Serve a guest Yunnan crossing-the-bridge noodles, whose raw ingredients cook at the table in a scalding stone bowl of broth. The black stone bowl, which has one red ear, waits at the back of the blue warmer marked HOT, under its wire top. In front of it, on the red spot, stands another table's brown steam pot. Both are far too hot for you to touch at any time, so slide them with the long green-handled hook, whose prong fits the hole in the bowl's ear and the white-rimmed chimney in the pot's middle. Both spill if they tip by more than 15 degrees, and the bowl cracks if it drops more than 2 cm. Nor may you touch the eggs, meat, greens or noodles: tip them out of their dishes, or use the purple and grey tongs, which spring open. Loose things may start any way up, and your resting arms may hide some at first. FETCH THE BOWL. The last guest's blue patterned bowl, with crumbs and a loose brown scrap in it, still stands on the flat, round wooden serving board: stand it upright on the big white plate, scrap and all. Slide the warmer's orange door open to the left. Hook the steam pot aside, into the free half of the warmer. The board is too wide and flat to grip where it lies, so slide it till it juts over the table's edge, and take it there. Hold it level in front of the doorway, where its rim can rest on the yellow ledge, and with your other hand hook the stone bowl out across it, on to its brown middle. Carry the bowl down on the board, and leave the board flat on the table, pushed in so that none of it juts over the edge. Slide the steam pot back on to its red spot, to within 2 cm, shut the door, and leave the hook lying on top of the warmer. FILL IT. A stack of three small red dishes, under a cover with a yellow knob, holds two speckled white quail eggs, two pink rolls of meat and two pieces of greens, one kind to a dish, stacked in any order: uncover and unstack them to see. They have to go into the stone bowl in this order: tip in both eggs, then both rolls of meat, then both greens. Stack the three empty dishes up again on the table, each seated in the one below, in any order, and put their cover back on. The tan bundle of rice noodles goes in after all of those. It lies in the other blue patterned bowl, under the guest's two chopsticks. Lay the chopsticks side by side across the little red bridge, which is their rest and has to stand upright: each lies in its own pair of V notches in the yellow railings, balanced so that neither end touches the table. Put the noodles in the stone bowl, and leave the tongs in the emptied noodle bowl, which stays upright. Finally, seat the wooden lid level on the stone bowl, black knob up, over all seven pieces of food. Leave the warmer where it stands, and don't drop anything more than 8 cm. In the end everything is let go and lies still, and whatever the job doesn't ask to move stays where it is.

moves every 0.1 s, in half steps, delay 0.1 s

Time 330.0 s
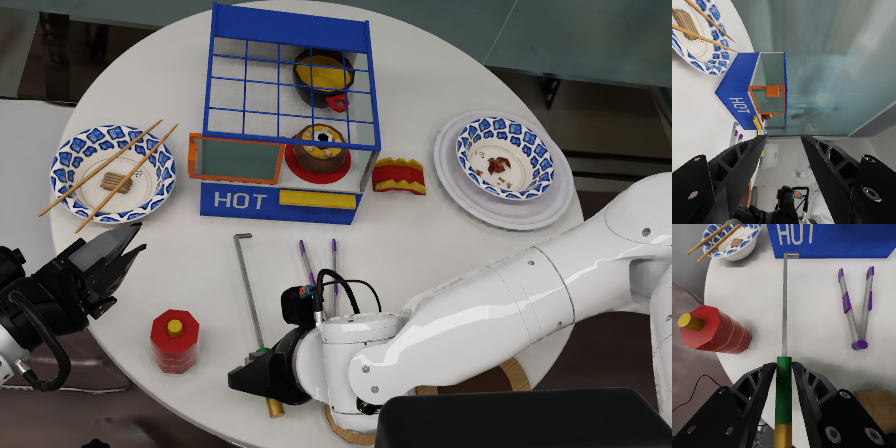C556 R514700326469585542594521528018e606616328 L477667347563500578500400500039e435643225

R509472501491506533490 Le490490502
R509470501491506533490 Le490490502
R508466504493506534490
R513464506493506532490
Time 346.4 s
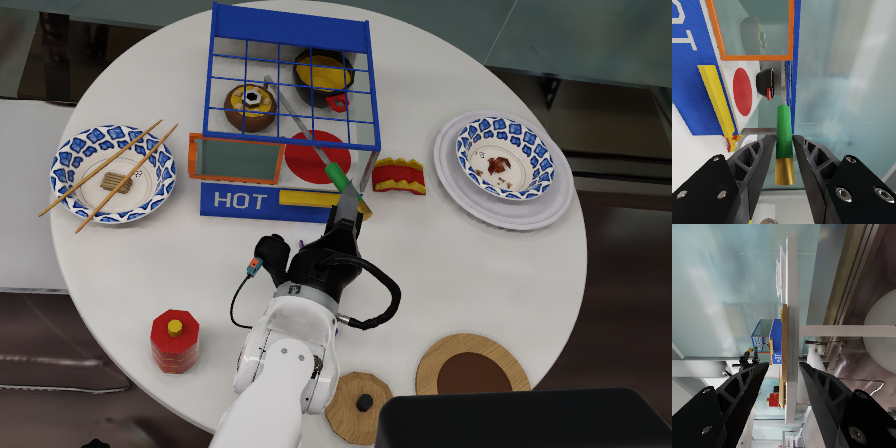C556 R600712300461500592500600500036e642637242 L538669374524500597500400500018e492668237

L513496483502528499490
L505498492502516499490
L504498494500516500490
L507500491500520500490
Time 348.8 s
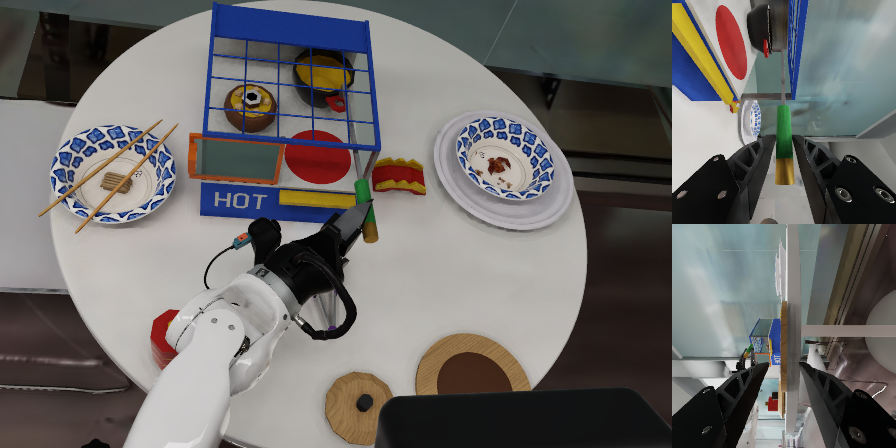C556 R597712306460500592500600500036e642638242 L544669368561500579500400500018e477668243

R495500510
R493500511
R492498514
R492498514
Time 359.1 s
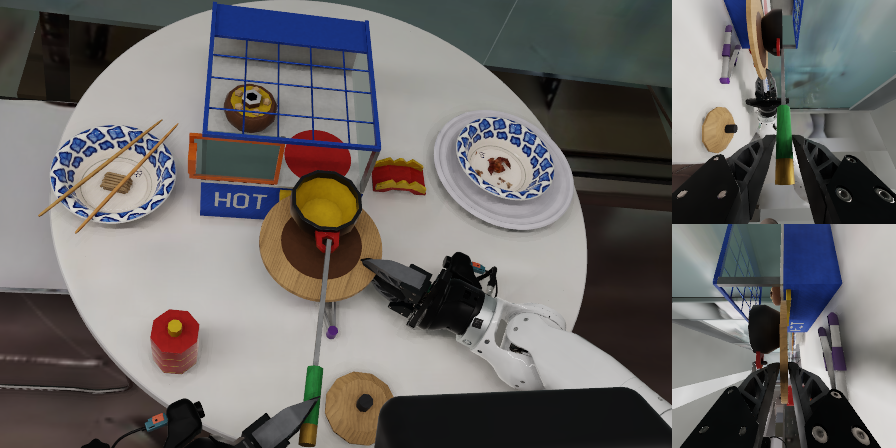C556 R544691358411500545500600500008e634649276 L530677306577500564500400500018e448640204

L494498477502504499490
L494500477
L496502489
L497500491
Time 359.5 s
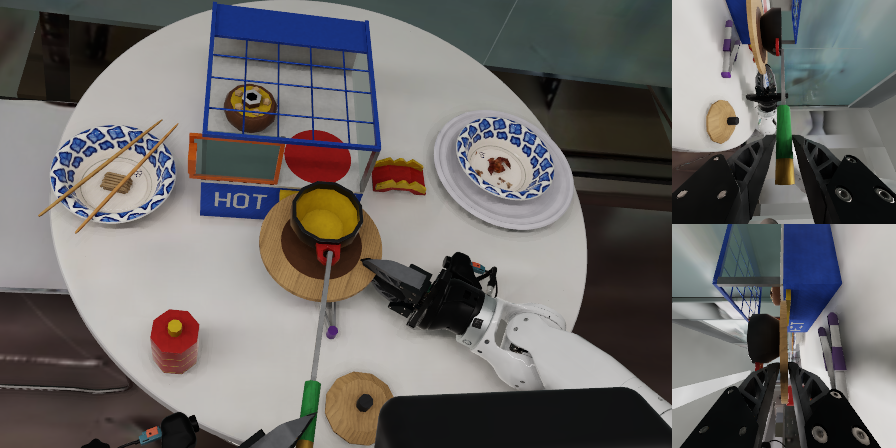C556 R544691358411500545500600500008e634649276 L529677301578499563499400500018e447638203

L496500489500502500490
L495500487
L495500487
L495500487501502502490
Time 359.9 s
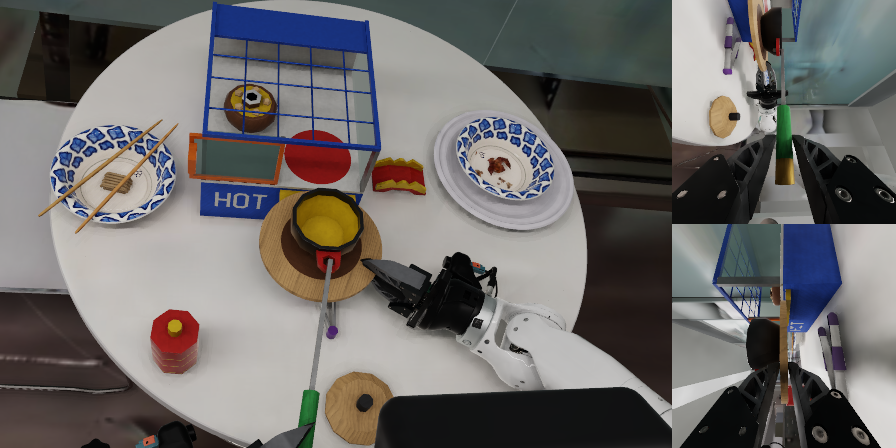C556 R544691358411500545500600500008e634649276 L528677299579499562499400500018e446636203

L497498491
L497498497
hold
hold
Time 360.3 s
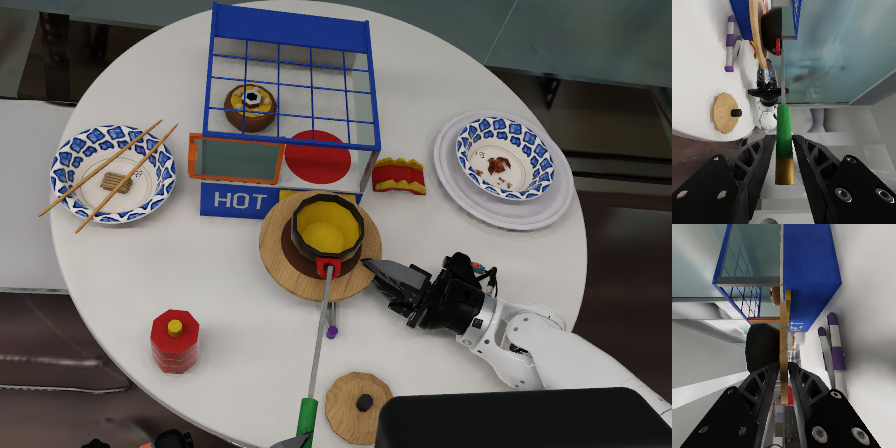C556 R544691358411500545500600500008e634649276 L528677297579500561500400500018e445634202

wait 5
L501496502
L500492506
L499480504
L499472503
L501468502
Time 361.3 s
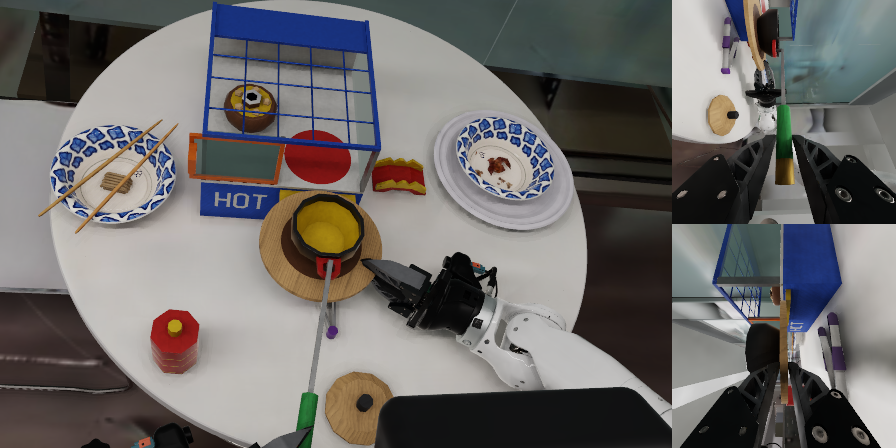C556 R544691358411500545500600500008e634649276 L528674298579500561500400499018e444633202

L501468502
R501496496 L494474500
R499494492 L485482501
R504492482 L482486502
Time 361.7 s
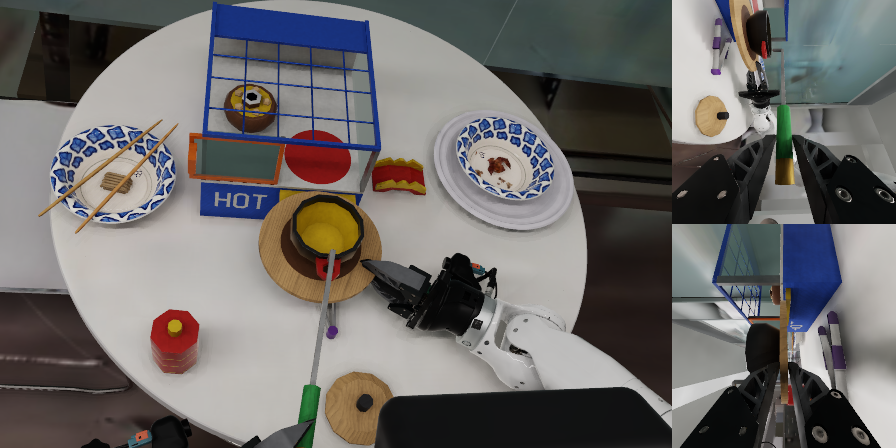C556 R544691357411501545500600499008e635649275 L527669298579500561500400499018e443630201

R509492473 L484484502
R512494468 L490490502
R511492466 L498496501
R520490455503510501493
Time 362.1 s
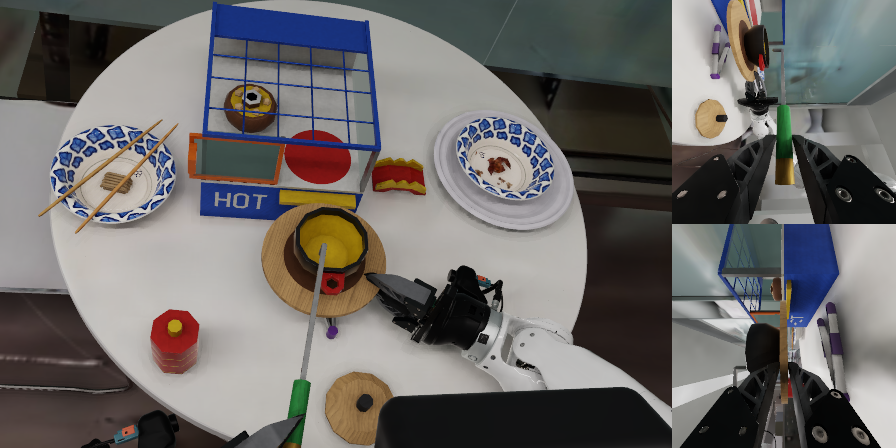C556 R546690352411501545501600499008e638646271 L524667298579500561500400499018e441628201

R528486443503522501493
R518492457498514501493
R519490459498514501493
R534488453502522499493
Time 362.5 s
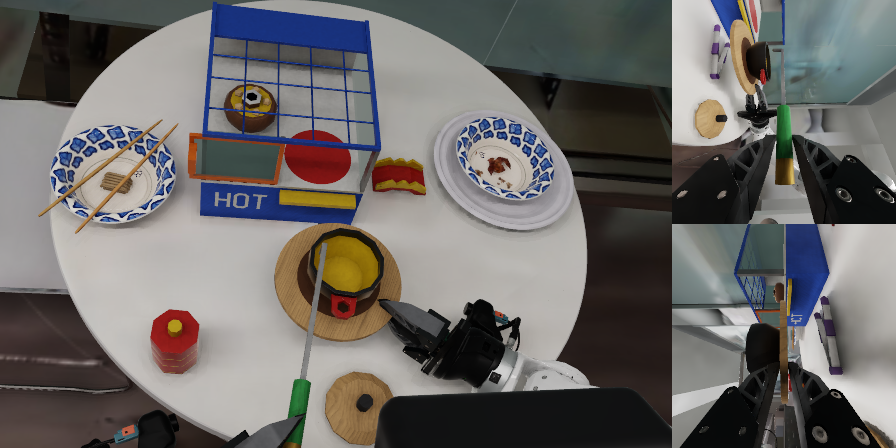C556 R550689343417501555500600500008e643641264 L524667298579500561500400499018e441628201

R520494456500512500493
R522496462501514502493 L512502526499494498490
R537494455501522502493 L522504549499486498490
R523500459498514501493 L516500539502490499490
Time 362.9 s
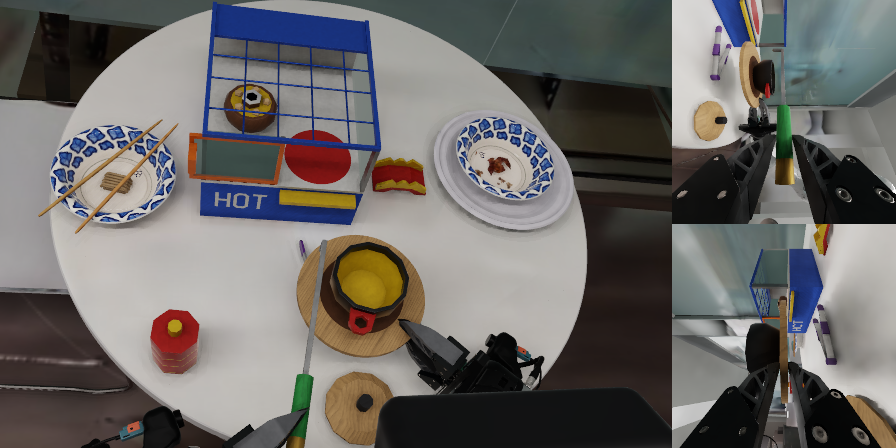C556 R557688334425500566500600500008e647635258 L526667302577500564500400500018e443630201

R527498464500512500493 L518500538500490500490
R542498459502518499493e514470486 L524504553500486500490
R527504464498512501493 L518498538502490499490
R528504466498512501493 L518500538502490499490
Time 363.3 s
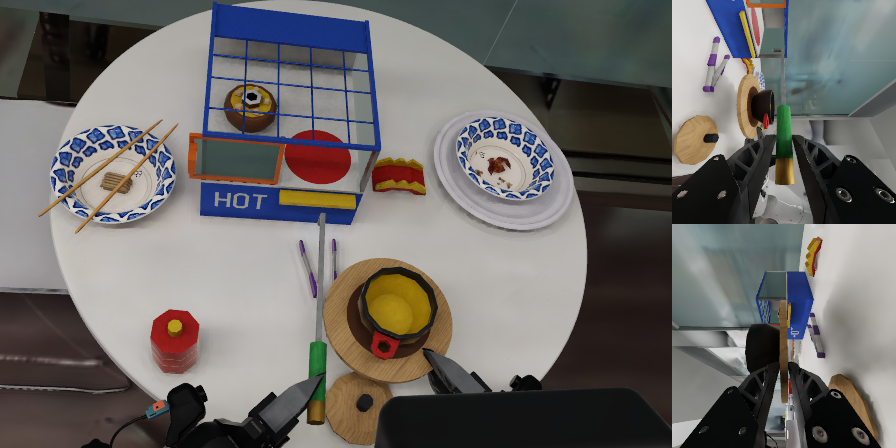C556 R563689326433501575500600500008e649629253 L530667310571500570500400500018e450639202

R543504461502520499493 L524504553500486500490
R531508467500512500493 L518500538500492500490
R532512471500514500493 L518500538502490499490
R547516466500520500493 L522502554502486499490
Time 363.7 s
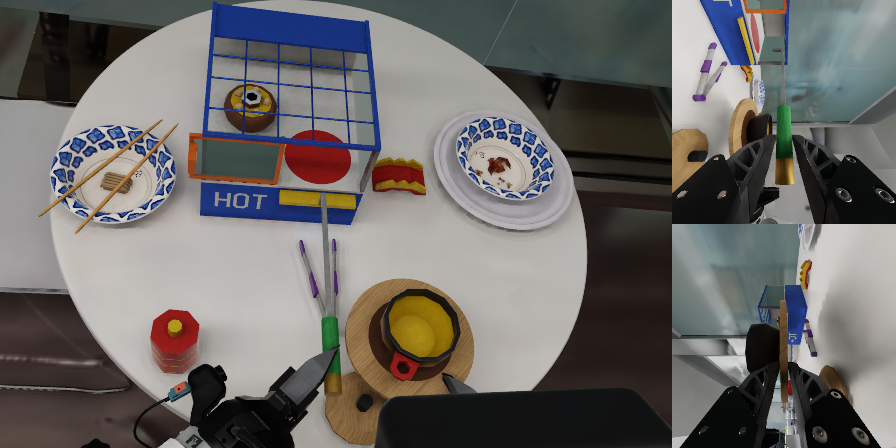C556 R570690320442500581500600500008e650627250 L534668319566500575500400500018e456646204

R532516471498514501493 L518500538500490500490
R532518478500516500493 L514500539501490502490
R545526471502522499493 L518500555500486500490
R532524476500514500493 L514496539502492499490
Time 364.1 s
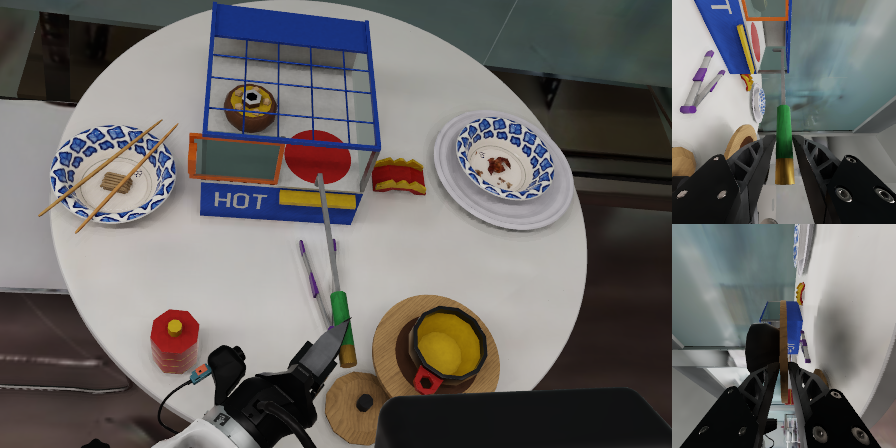C556 R579693314453500588500600500008e648628244 L537669328559501581500400501018e463652208

R529528481500516500493 L513498540502492499490
R541538479500524500493 L512502557500486500490
R530530483500516500493 L511498541502490499490
R525534487500516500493 L506500540503490501490
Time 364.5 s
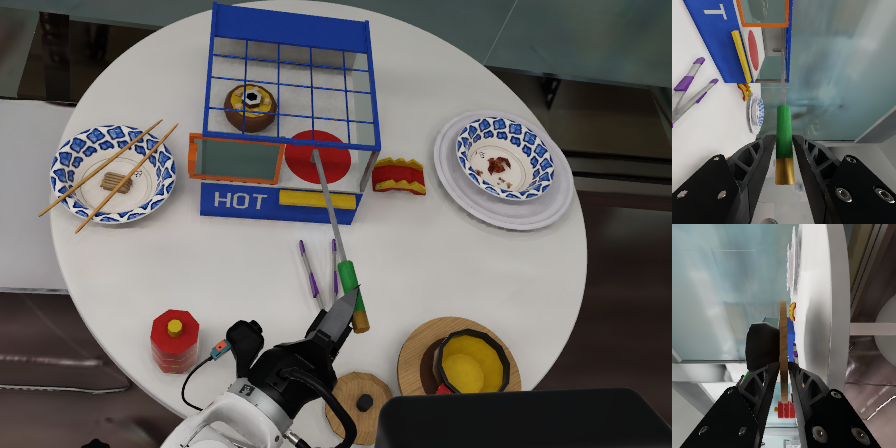C556 R586700310465501594500600499008e644632238 L540668337552500585499400500018e471658213

R534546488502522499493 L504504558501484502490
R524536489500516500493 L505498543500488500490
R508528497 L501500542500488500490
R501528502 L494502560500482500490
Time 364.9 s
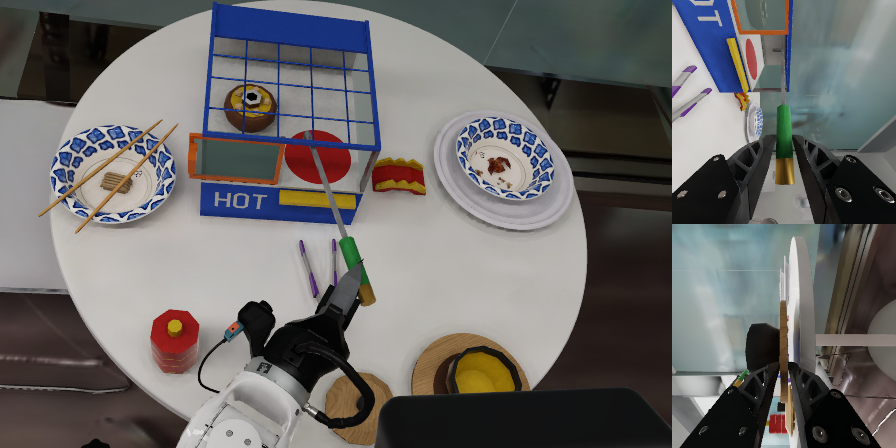C556 R591708307476501597500600499008e638638233 L540669346544500590500400500018e478661218

R498524501 L491498569502482499490
R498514501 L486500567500484500490
R498504501e487506488 L480502563501484502490
Re490502484 L479500554501486502490
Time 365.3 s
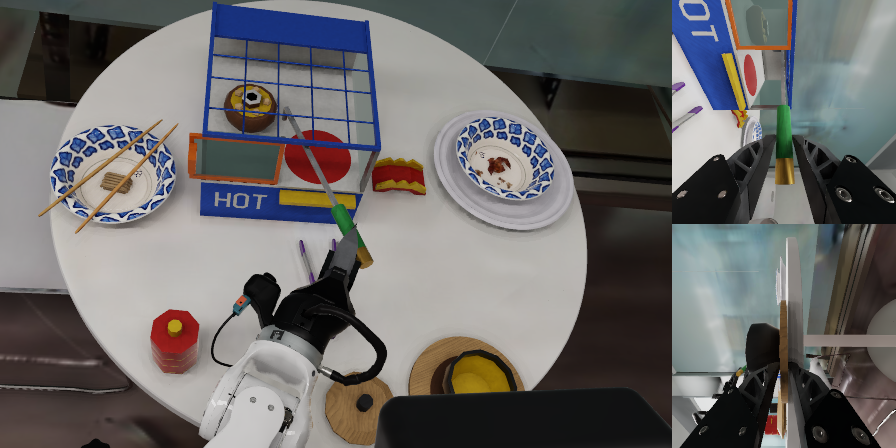C556 R591712308476500597500600500008e635641233 L538669359533500594499400500018e485665225

L482502543500490500490
L488500526501494502490
L489502521501494502490
L489500523
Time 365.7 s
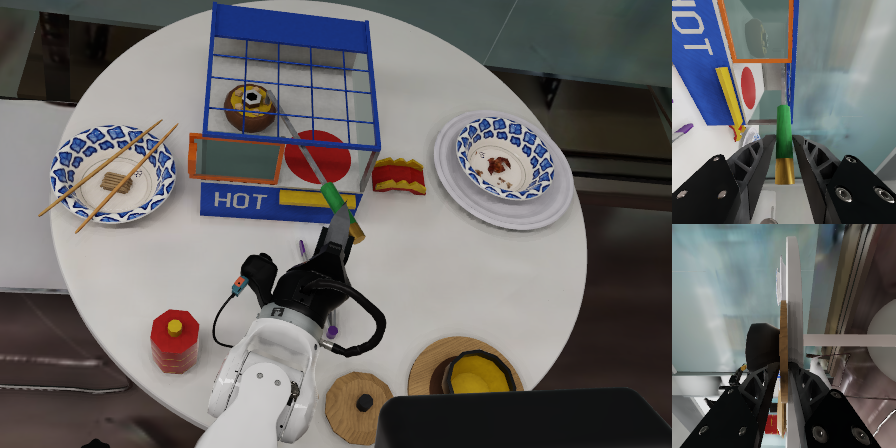C556 R591712308476500597500600500008e634641232 L535669366527500596500400500018e488666230

L489500523500494500490
L490500521
Re491500488 L493500515500496500490
Re491500486 L490500514
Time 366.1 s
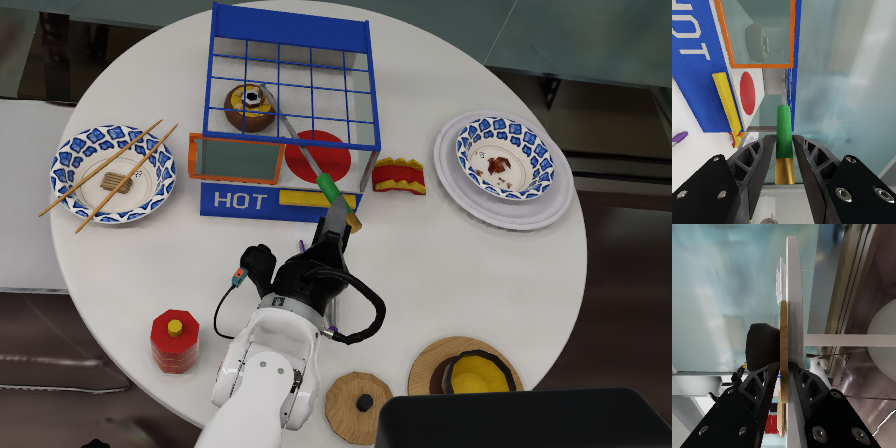C556 R591712308476500597500600500008e634641231 L534669370524500597499400500018e489667233

L493500515503496501490
L493500515
L494500513500496500490
L495498508
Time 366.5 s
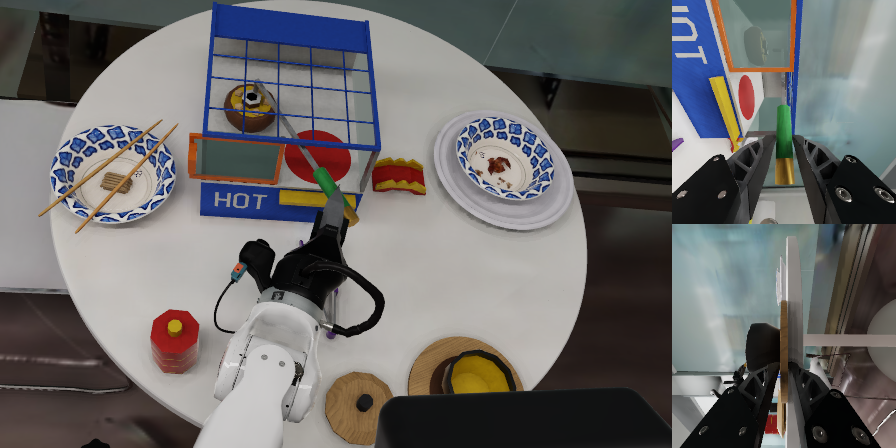C556 R591712308476500597500600500008e633641230 L533669372522500597500400500018e490667235

L497498503
L497500503
L497500503
L497498503
L497498503
L497498503
L497498503
L497498503
L497498503
hold
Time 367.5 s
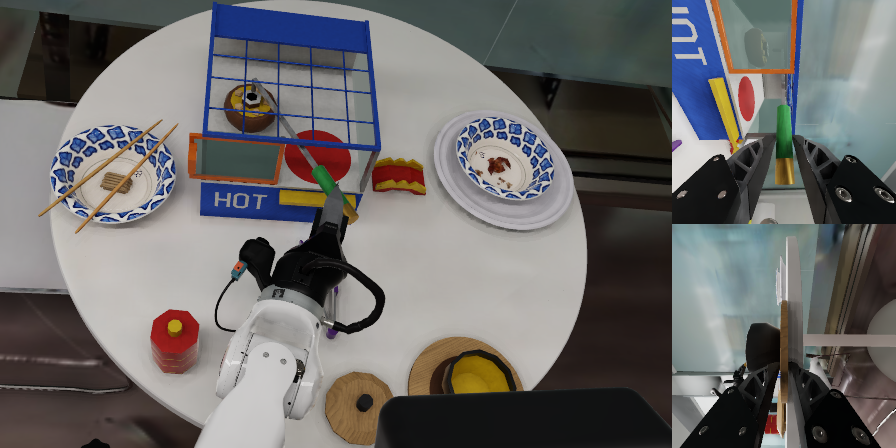C556 R591712308476500597500600500008e633641230 L533669373521500598499400500018e491667235

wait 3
R500500500500500500514
R500500500500500500511
R500500500500500500507
hold
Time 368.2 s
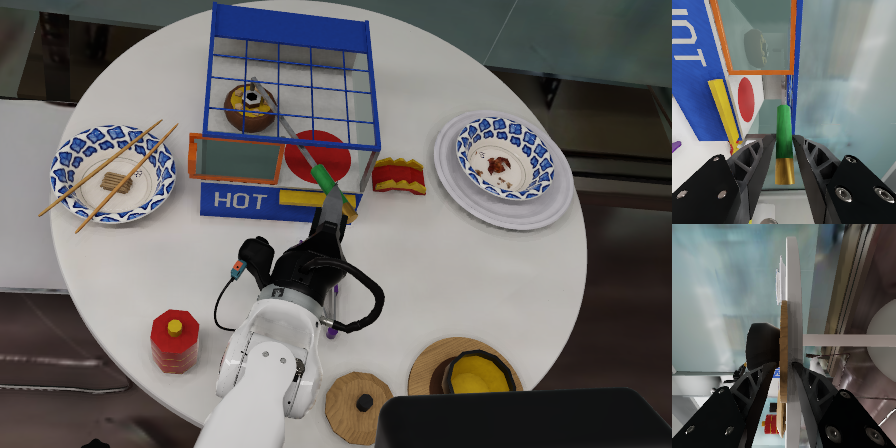C556 R591712308476500597500600500018e633641230 L533669373521500598500400500018e491667235

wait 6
R505500479
R509500456
R514502444
R512502446
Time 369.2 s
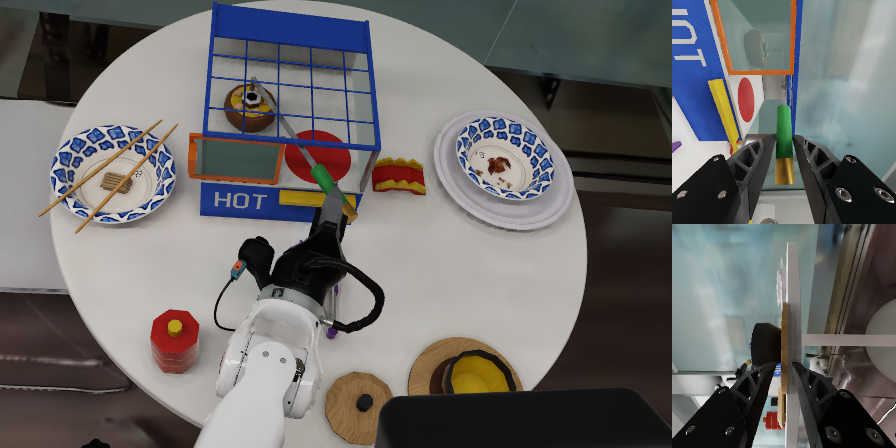C556 R592712302476500597500600500018e633639228 L533669373521500598500400500018e491667235

R505496473484500497500
R498490494469500492500e543432489
R496478508468498493500e552422502
R496476508468498493500
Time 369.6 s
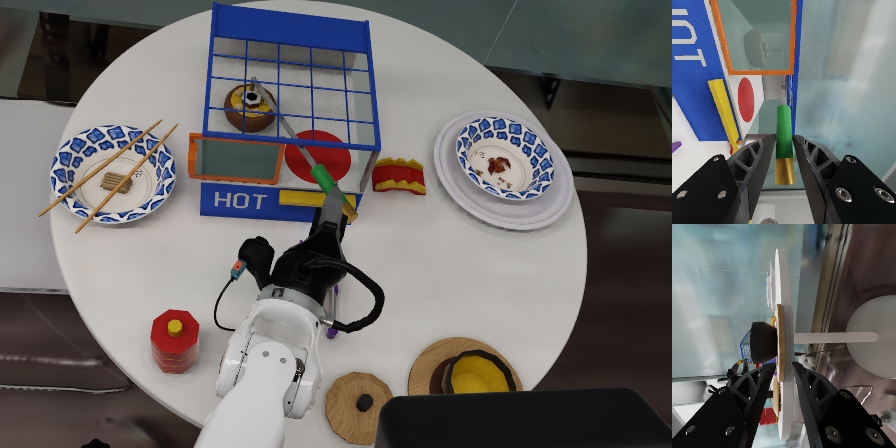C556 R594712297477516596504599485018e638631226 L533669373521500598500400500018e491667235

R497476510468500493500
R493478509466500493500
R491484516480498497500
R487488524
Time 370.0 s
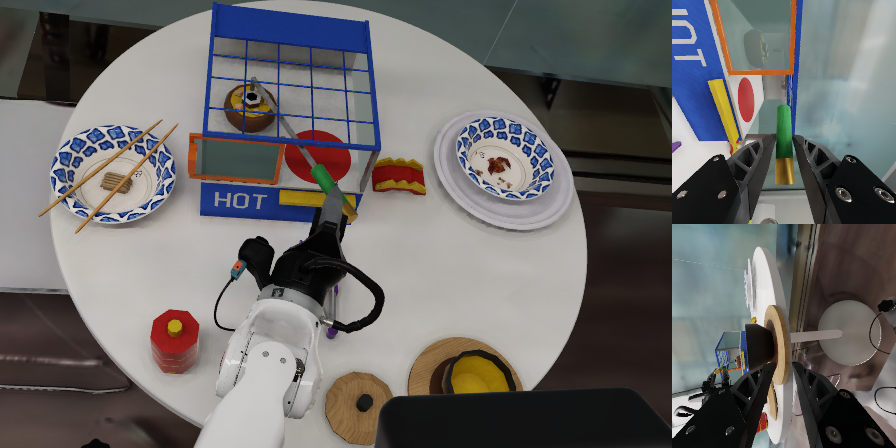C556 R593709299479540589510592461018e648617232 L533669373521500598500400500018e491667235

R492496524
R493496526
R493498532
R491498539e506512521
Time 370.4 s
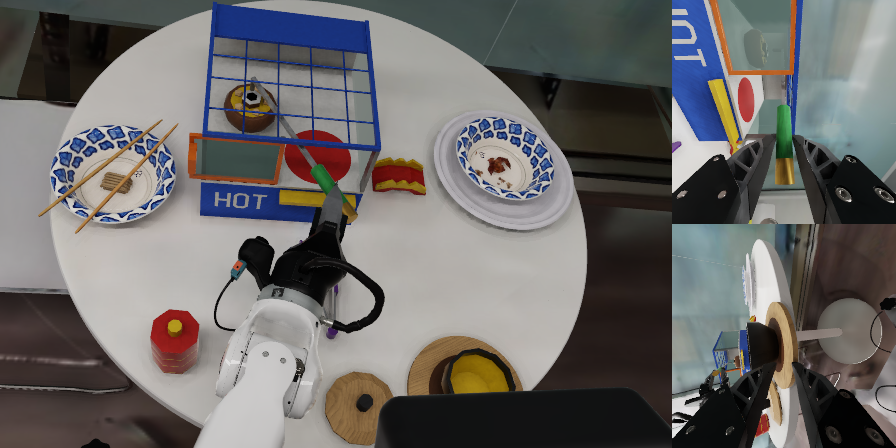C556 R592708303478541589510591460018e649617234 L533669373521500598500400500018e491667235

R491496544e504514524
R487496541
R487496541
R489496540
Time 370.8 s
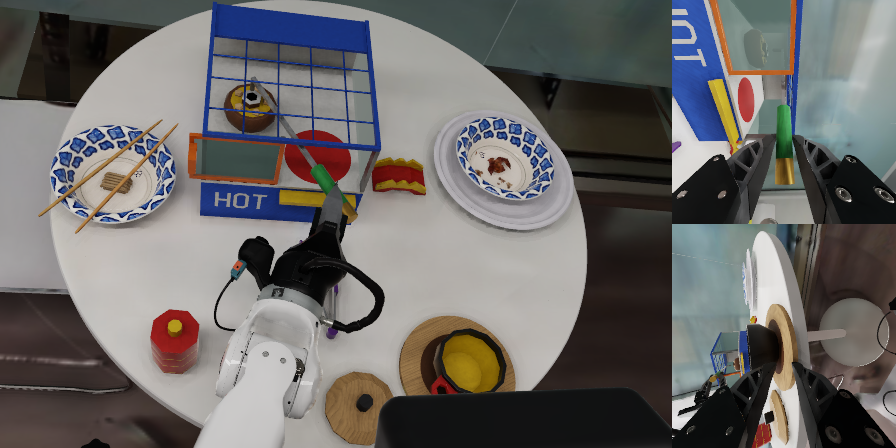C556 R590708312478541589510591460018e649619238 L533669373521500598500400500018e491667235

R489496540
R500500500
R500500500500500500500
R502500493
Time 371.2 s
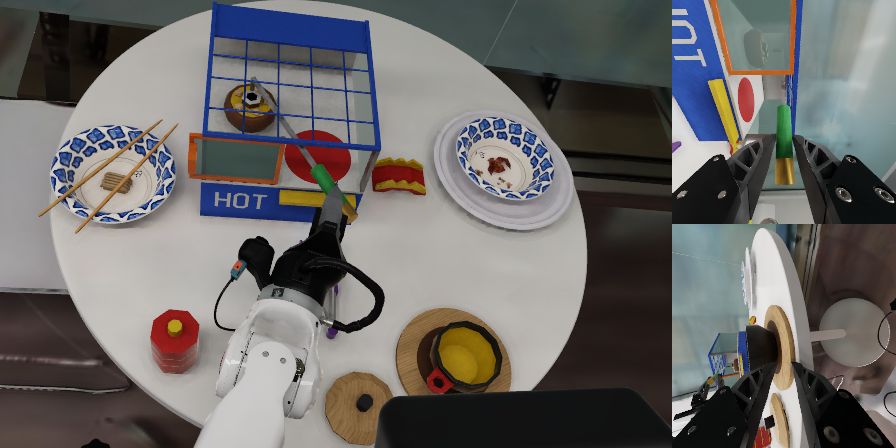C556 R590709313478541588510591460017e650620238 L533669373521500598500400500018e491667235

R500500489
R501500496
R500498500
hold
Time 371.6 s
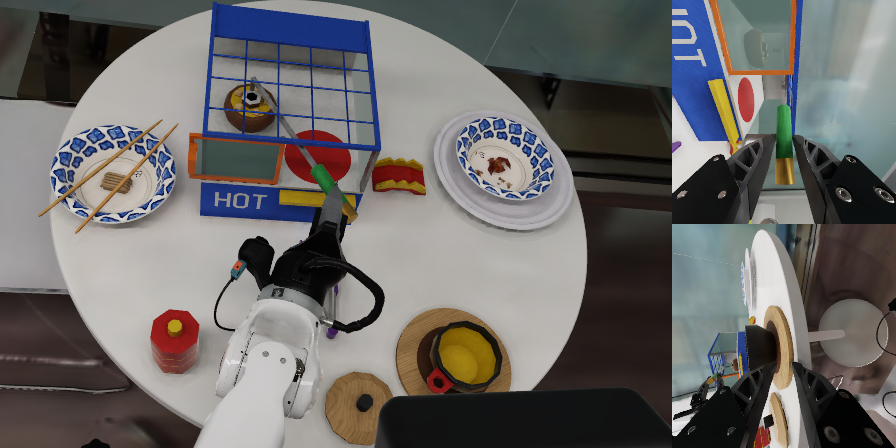C556 R590709312479542588511591460017e650619238 L533669373521500598500400500018e491667235

R502496487500500500513
R506492475500500500513
R504494482508484469507
R501496496515470437500
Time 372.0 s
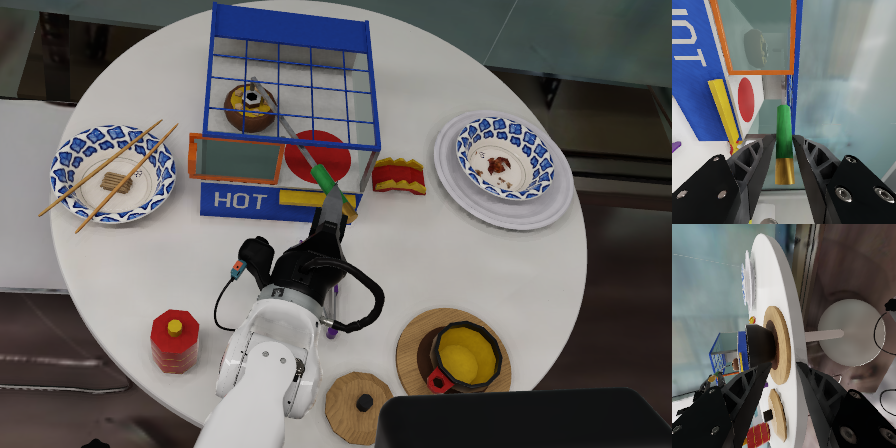C556 R591708309479542588516591461029e650618239 L533669373521500598500400500018e491667235

R496496501518464427500
R494496500517464430500
R496498499517464430500
R496496499517464430500e508492527
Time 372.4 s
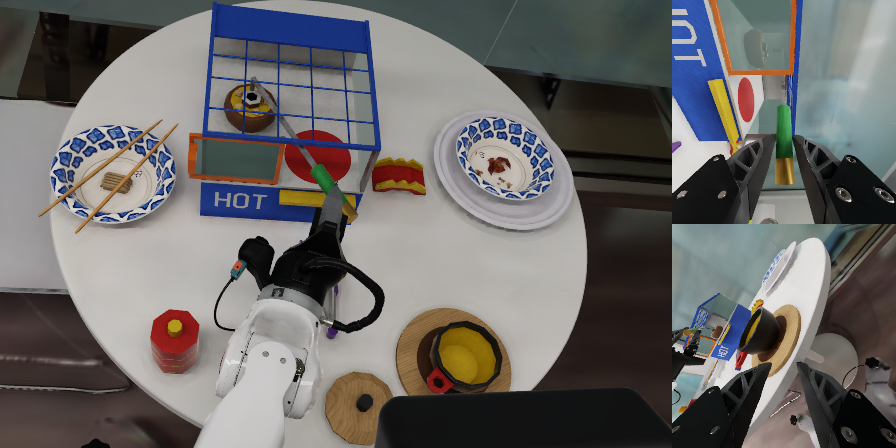C556 R591708309479542588568571482029e654616249 L533669373521500598500400500018e491667235

R498496501518464427500e502492499
R501496502522462420500
R502494506525460412500
R504492505526460408500
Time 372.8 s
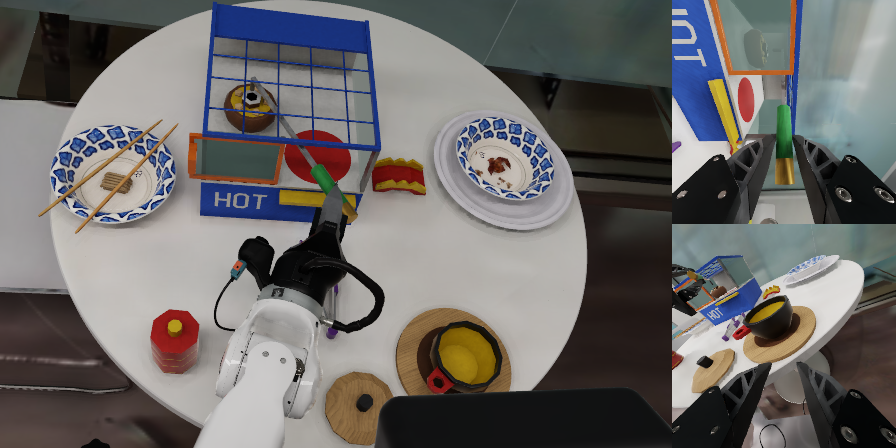C556 R590709308477543587594533508029e654615251 L533669373521500598500400500018e491667235

R493500511517476441500
R482510515504496482500
R485512516
R492508514
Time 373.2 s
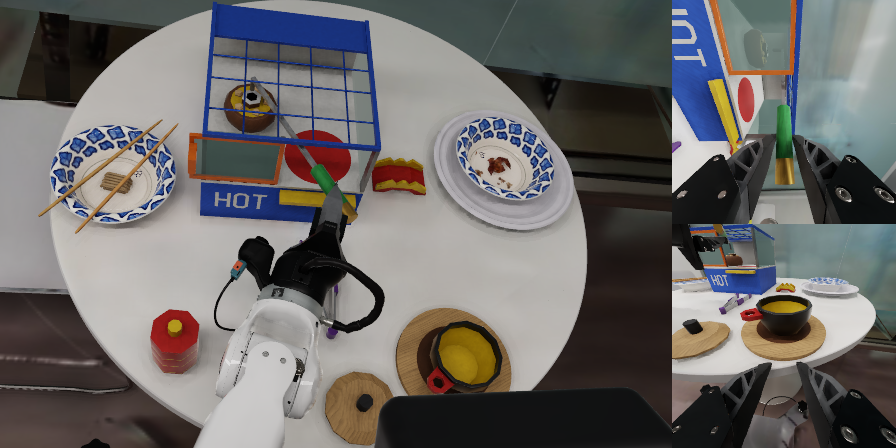C556 R589710310480543588598500522029e653617247 L533669373521500598500400500018e491667235

R495506515
R495506515
R494504524
R492502531
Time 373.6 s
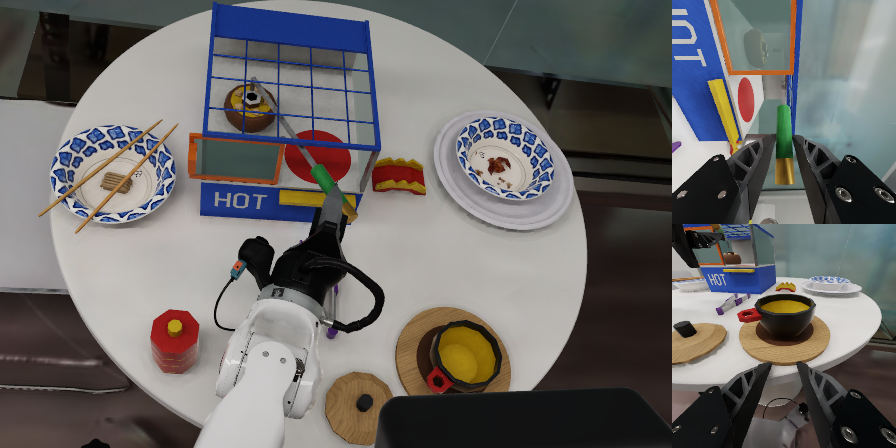C556 R588711313480544588598500522029e652619246 L533669373521500598500400500018e491667235

R492498535
R490496536
R490496536
R490496536
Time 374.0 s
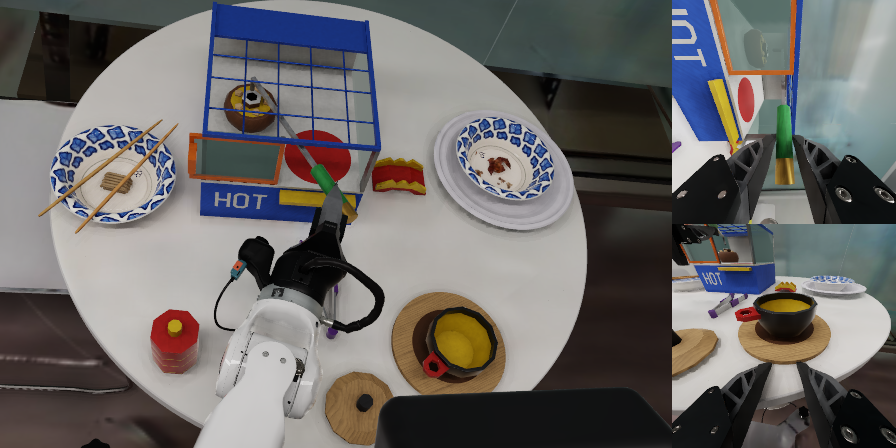C556 R586712319480544588598500522030e652622247 L533669373521500598500400500018e491667235

R493498522
R494498519
R493500522
R494498524
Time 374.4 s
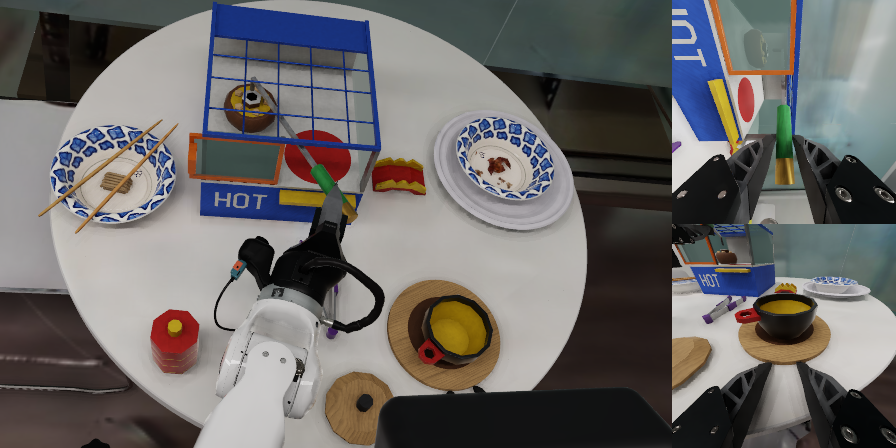C556 R585712324480544588598500522030e651624247 L533669373521500598500400500018e491667235

R497498514
R497500510
R498500511
R497500514
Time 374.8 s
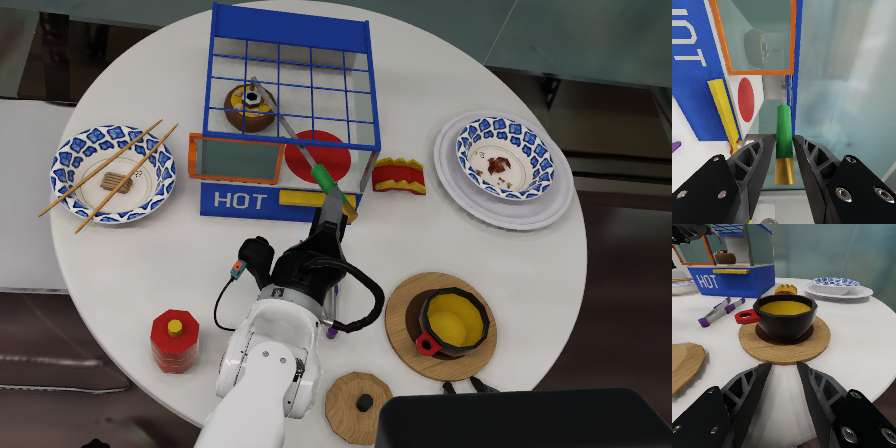C556 R584711327480544588598500522030e650625248 L533669373521500598500400500018e491667235

R497500514
R496500512
R497500510
R498500507
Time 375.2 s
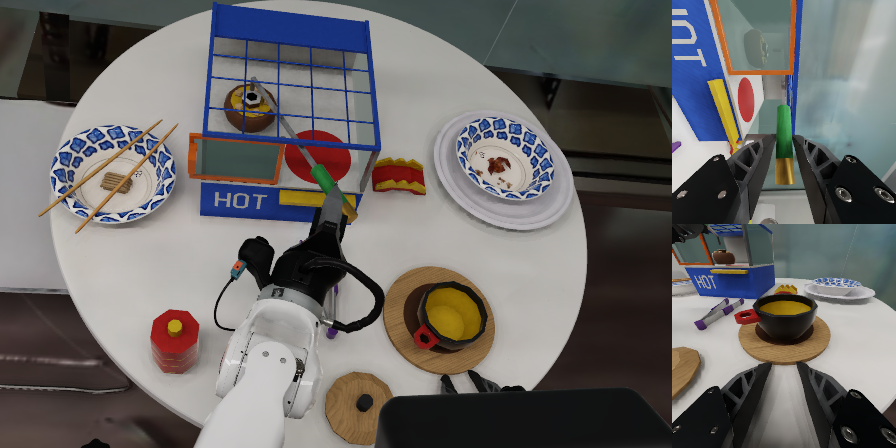C556 R584712329480544588598500522030e650626248 L533669373521500598500400500018e491667235

hold
hold
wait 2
R501488491 L500510500
R504476482 L499518498
